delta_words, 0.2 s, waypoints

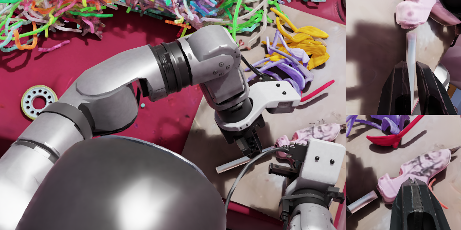R 203 734 115, 17 62 77, 98 0 -21, 0. L 126 745 113, 37 80 -47, 28 -58 -77, 9. Camera 775, 0 97 23, 100 0 0

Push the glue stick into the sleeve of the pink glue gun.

R left 5 down 22 near 19 tipnear 6 tipleft 2 L right 6 away 4 tipaway 1 tipright 1 close 9
